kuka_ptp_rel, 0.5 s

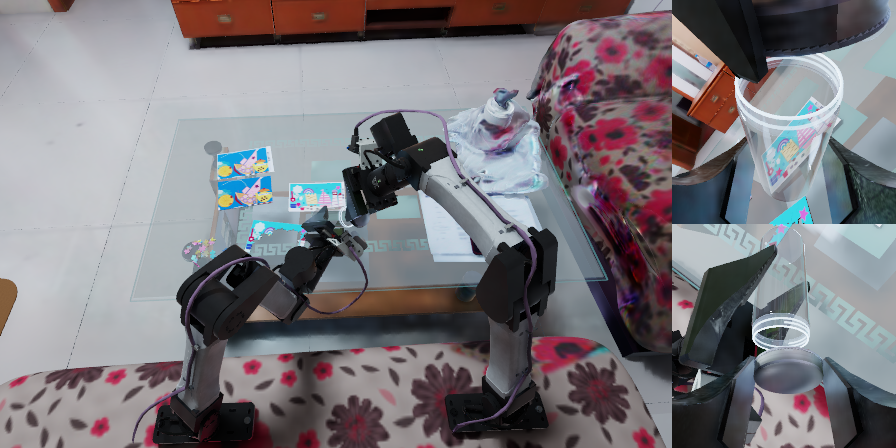R joints 26 115 112 -57 -21 6, 389 -34 179, 27 54 -80, 49 -79 -37, 53. L joints -39 119 43 83 -10 48, 423 25 112, 87 -49 10, -27 -63 -73, 51. Camera -110 26 879, 56 -1 -83, -3 -100 -1

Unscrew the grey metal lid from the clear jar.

R: PTP_REL {A1 0.00, A2 0.17, A3 0.36, A4 -0.18, A5 0.00, A6 -0.02}
R: GRIP(42.3)
L: PTP_REL {A1 0.01, A2 0.15, A3 -0.08, A4 0.12, A5 -0.88, A6 0.07}
L: GRIP(39.7)
